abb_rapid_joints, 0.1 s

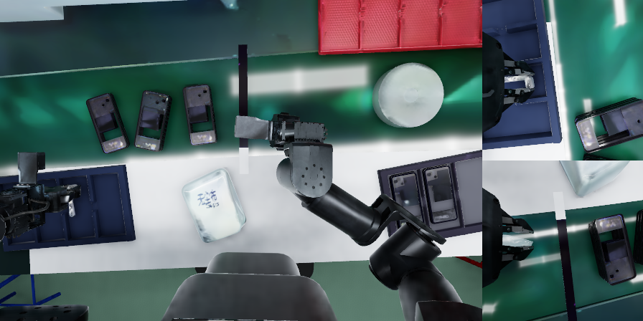R joints -2 -18 51 -107 64 59 79, 282 -59 32, 2 18 -98, 99 -11 0, 29. L joints 10 99 -61 -106 94 15 7, 114 519 33, 4 -1 -100, -5 -100 0, 29. Camera 276 -8 861, -9 5 -99, 0 -100 -5
T_ROB_R: MoveAbsJ [-2.5,-17.7,51.5,-107.4,63.8,59.1,79.4], vmax, fine, tool0;
T_ROB_R: g_MoveTo 28.7;
T_ROB_L: MoveAbsJ [10.0,99.1,-60.7,-105.7,94.1,15.2,7.1], vmax, fine, tool0;
T_ROB_L: g_MoveTo 29.4;

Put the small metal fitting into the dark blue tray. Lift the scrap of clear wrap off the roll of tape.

T_ROB_R: MoveAbsJ [-2.5,-17.8,51.6,-107.4,63.9,59.0,79.4], vmax, fine, tool0;
T_ROB_R: g_MoveTo 27.9;
T_ROB_L: MoveAbsJ [10.0,98.8,-60.7,-105.4,93.9,15.2,7.3], vmax, fine, tool0;
T_ROB_L: g_MoveTo 14.9;
